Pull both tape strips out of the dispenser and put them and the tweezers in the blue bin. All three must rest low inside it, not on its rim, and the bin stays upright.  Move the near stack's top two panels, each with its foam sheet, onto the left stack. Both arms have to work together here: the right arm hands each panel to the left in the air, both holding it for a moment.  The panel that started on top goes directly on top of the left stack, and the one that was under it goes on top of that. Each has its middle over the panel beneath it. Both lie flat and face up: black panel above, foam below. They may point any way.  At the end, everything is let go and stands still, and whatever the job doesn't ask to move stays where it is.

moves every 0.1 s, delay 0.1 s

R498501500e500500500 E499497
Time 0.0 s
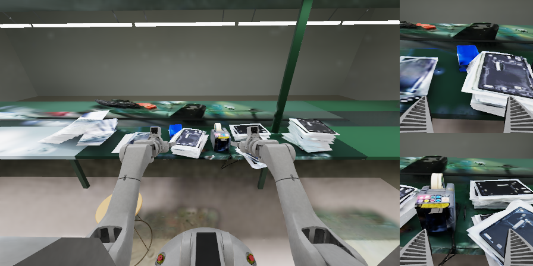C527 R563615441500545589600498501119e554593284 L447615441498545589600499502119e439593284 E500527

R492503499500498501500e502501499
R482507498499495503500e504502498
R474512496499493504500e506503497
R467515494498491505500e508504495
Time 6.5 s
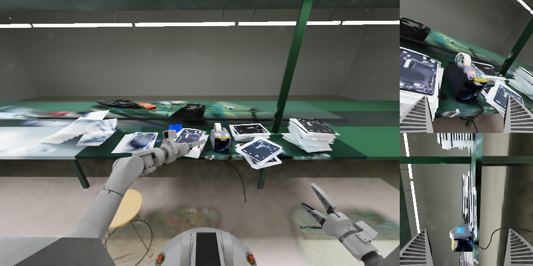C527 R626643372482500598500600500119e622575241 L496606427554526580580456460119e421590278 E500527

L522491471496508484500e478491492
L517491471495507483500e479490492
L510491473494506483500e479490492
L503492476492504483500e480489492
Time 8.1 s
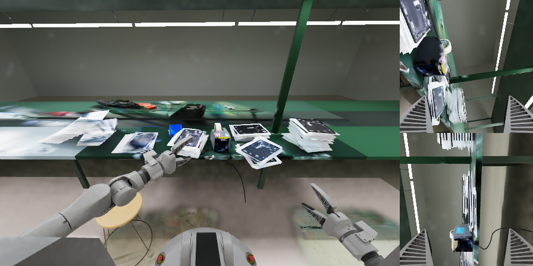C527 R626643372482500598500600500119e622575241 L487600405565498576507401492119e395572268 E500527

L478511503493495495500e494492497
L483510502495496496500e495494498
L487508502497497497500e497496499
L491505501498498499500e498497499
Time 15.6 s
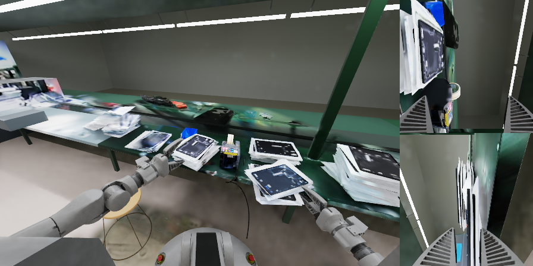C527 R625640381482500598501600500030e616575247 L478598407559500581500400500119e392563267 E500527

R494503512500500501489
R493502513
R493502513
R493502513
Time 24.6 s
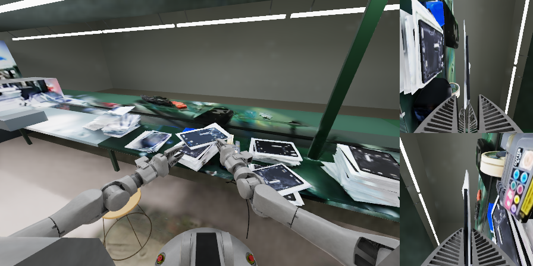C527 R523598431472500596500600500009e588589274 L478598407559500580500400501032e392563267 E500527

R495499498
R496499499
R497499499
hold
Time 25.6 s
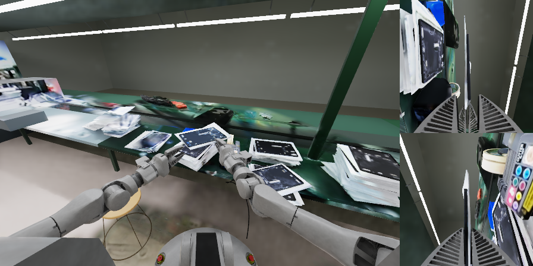C527 R522597430471500596500600501009e588589274 L479598408559500580499400501032e393564268 E500527

L509498513
L507499513
L506500514
L506500513501499501495
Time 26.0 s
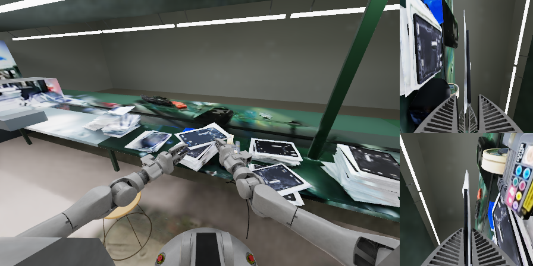C527 R522597430471500596500600501009e588589274 L482598412559500581499400501032e396566271 E500527

L505499511501499501495
L504499510
L501500507
L501500506
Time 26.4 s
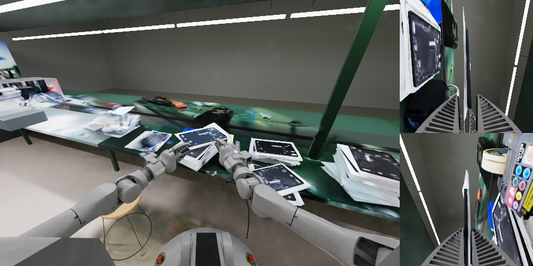C527 R522597430471500596500600501009e588589274 L484598416559499581499400500027e398568274 E500527

L502501506
L503501507
L503500507
L502500505
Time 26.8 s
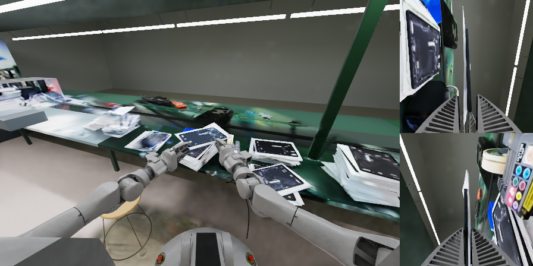C527 R522597430471500596500600501009e588589274 L485598417559500581499400500027e399568276 E500527

L501500503500500500473
L500501502500500501473
L501501501500500501490
L501501501500500500490
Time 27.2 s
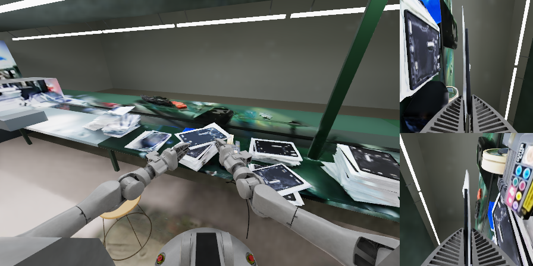C527 R522597430471500596500600500009e588589274 L486598418559500581499400500010e399568276 E500527

L500501501500500500490
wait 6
R500500500500499500514
R500500500500499500513
R500500500500500500512
R503501501 L500498501
R502501501 L500498501
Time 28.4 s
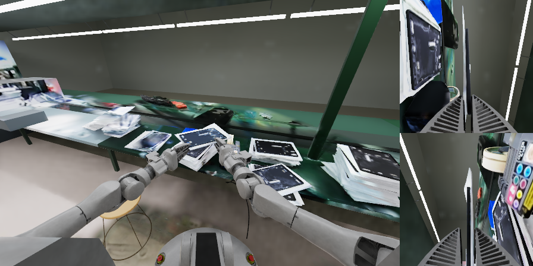C527 R521597430470499596500600501020e588589274 L486598418559500581500400500010e399568277 E500527

hold
hold
R503501492499500500506
R506500484499500500506 L499500501
R510501476 L493502505500498500490
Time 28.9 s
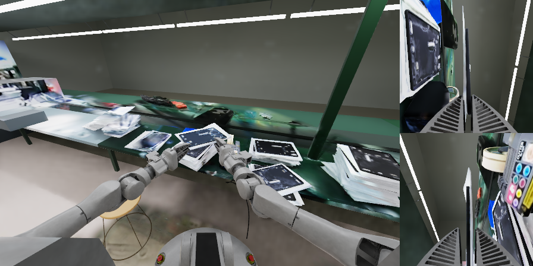C527 R522597427470500595500600500025e590589271 L485598419558500581499400500010e399568277 E500527

R511503473 L488503508500496500490
R514505474 L481505512500494500490
R518505477 L476507515500494500490
R524506482499502500500 L478512515500494501490
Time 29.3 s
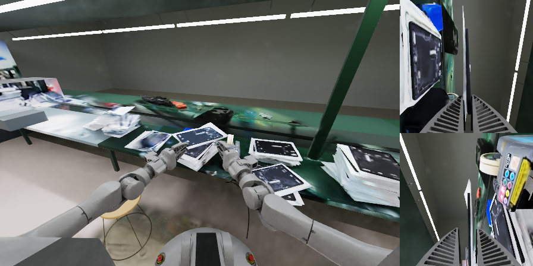C527 R526597418470500595500600500026e596588264 L480600422554500584499400501010e401569278 E500527

R527509486497502500500 L482512516500495501490
R529509488497502499500 L491517515500497500490
R529509488497502499500 L496520515
R529509488497502499506 L501522514500499500490
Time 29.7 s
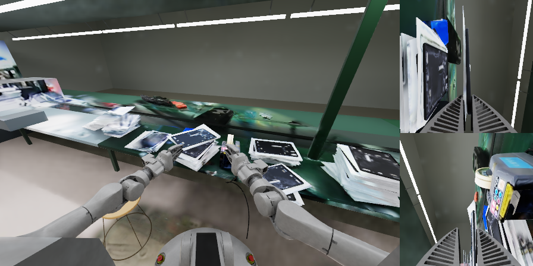C527 R537599413473503596500600497026e603585258 L475608428550501587500400501010e404570281 E500527

R529509489498502499506 L502522515
R529509489498502499505 L504523514
R528509488497501500500 L503522514
R527509488497501500500 L502519512
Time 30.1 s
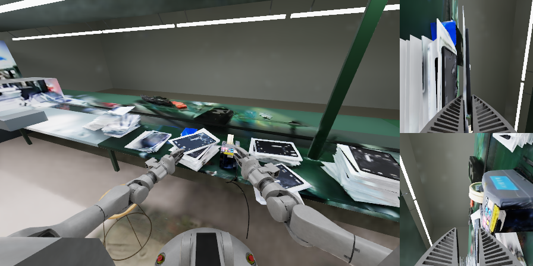C527 R548602410476506597500600494032e609581253 L476618433549501587500400501010e411572288 E500527

R527509488497501499500 L502517510
R527509488497501499500 L502514506
R527509488498501499500 L502511503
R526510488498502499505 L501506501500499500514
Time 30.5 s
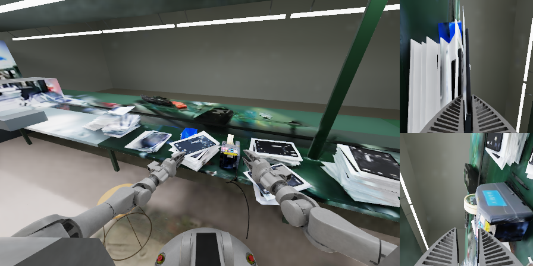C527 R558604406477509597501600491032e615576249 L476623435549500587500400500010e416572294 E500527

R526510488497502499505 L501504500500499500505
R527509488497501500500 L500503500500500500514
R527509487497501499500 L499503500500500500508
R527510487497501499500 L497502494499500500506
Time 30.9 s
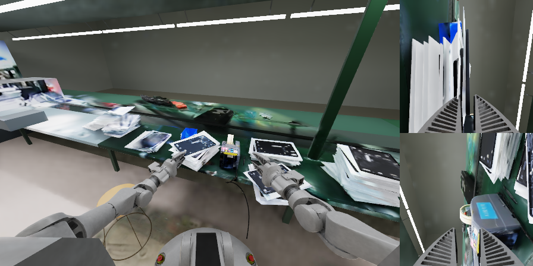C527 R570607402480513597501599487036e621570245 L476624436548499588499400499022e417572294 E500527

R526509488497501499500 L495503488
R526510488497501499505 L486504481
R527511487497502499505 L483504477
R527511487497502499500 L483504473
